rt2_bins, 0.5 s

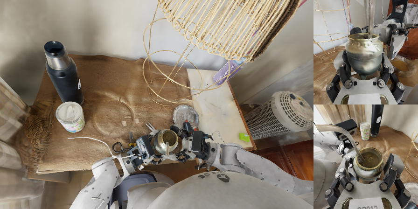R 262 -18 168, 40 89 -21, 91 -41 0, 106. L 264 -32 135, 34 -91 22, -94 -35 0, 91. Camera 149 197 701, 41 -32 -85, -14 -95 29

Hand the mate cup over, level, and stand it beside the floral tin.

0 129 127 127 127 128 128 1 131 167 126 128 128 138 155
